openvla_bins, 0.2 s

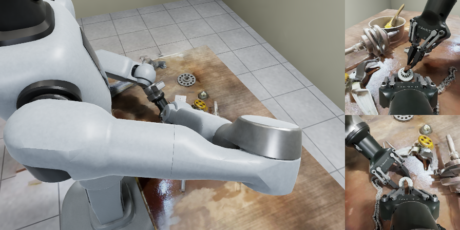R 33 70 971, 6 23 97, 99 10 -8, 12. L 32 71 1006, 54 83 17, -72 55 -42, 48. Camera 849, 0 -62 -79

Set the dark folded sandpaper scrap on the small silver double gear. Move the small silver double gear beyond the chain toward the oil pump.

129 126 132 128 128 128 0 128 128 128 128 128 128 12
